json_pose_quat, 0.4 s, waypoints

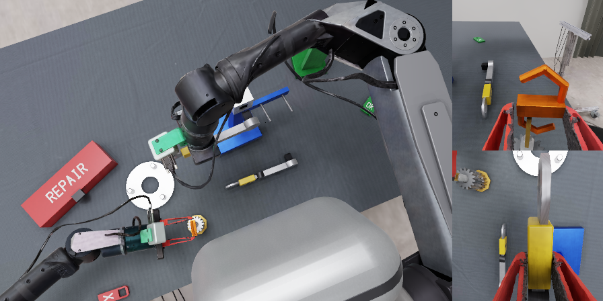R 371 33 271, 0 17 -99, 100 3 0, 15. L 225 117 154, -23 -95 -18, -97 23 3, 36. Camera 204 34 919, 21 -9 -97, -39 -92 0
{"right": {"position": [0.371, 0.033, 0.271], "rotation": [0.061, -0.694, -0.714, -0.062], "gripper": 0.015}, "left": {"position": [0.225, 0.117, 0.154], "rotation": [0.509, 0.483, -0.598, 0.387], "gripper": 0.036}}

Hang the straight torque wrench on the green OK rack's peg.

{"right": {"position": [0.335, -0.004, 0.273], "rotation": [0.285, -0.651, -0.697, -0.092], "gripper": 0.000}, "left": {"gripper": 0.000}}
